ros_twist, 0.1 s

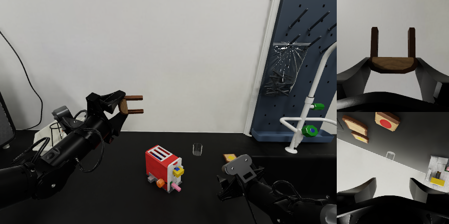R 414 -219 128, 90 21 -38, -34 89 -31, 64. L 400 110 380, 84 -40 37, 43 7 -90, 67. Camera -1 -16 531, 92 0 -39, 0 -100 0

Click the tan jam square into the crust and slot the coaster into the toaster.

right_twist: {linear: {x: 0.008, y: -0.051, z: -0.077}, angular: {x: 0.41, y: 0.35, z: -0.42}}
right_gripper: {position: 0.062}
left_twist: {linear: {x: 0.000, y: 0.000, z: 0.000}, angular: {x: 0.00, y: 0.00, z: 0.00}}
left_gripper: {position: 0.026}
